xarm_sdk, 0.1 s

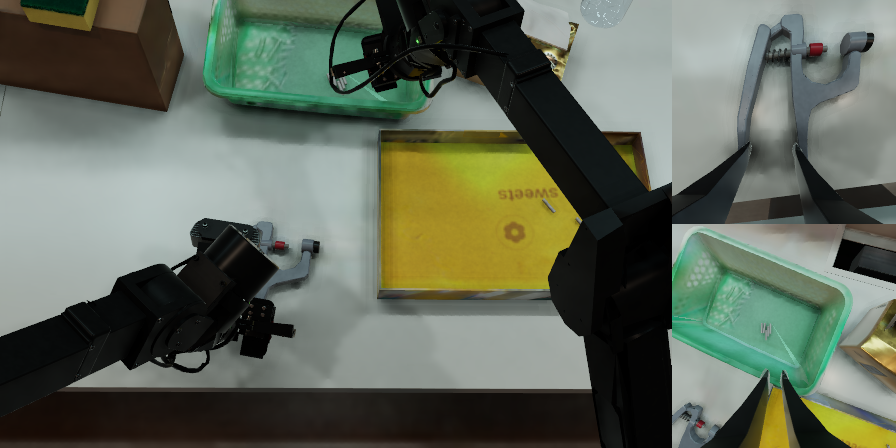R 513 -68 104, 38 22 -90, 33 -94 -9, 14. L 237 112 14, 27 -6 -96, -18 -98 1, 46. Camera 3 3 850, 39 -2 -92, 0 -100 2
right.set_servo_cartesian([512.6, -67.6, 104.4, -174.3, -25.5, 16.7])
right.set_gripper_position(135)
left.set_servo_cartesian([237.5, 111.7, 14.1, 179.5, -16.1, -10.4])
left.set_gripper_position(458)

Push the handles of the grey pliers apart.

right.set_servo_cartesian([473.9, -128.5, 93.9, -178.1, -17.8, 24.4])
right.set_gripper_position(132)
left.set_servo_cartesian([238.7, 119.3, 14.6, 179.4, -15.6, -15.2])
left.set_gripper_position(620)
